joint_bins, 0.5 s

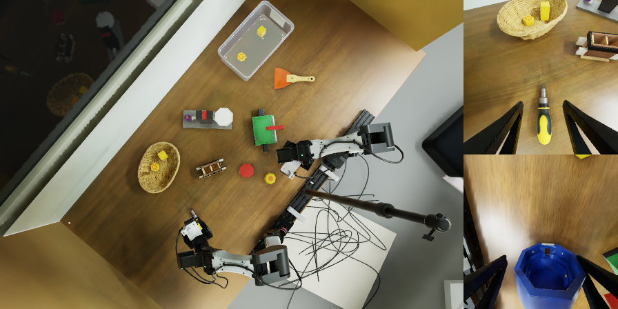R joints 47 89 46 -49 -3 -49, 144 -74 44, -7 0 -100, 99 13 -7, 92. L joints 46 93 52 -28 39 59, 305 415 104, 65 -24 -72, -35 -94 0, 54. Camera 314 157 1424, 4 -5 -100, -77 -64 0

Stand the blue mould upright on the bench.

148 171 162 89 159 157 254 128 128 128 128 128 128 150
